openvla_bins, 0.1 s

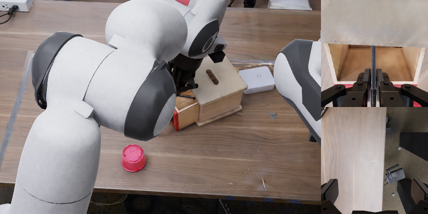R 316 28 938, 2 59 81, -3 81 -59, 85. L 41 -48 1232, -24 66 71, 46 72 -51, 7. Camera 1086, 0 -59 -81

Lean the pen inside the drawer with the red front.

128 128 128 128 128 128 255 129 129 130 128 128 128 1
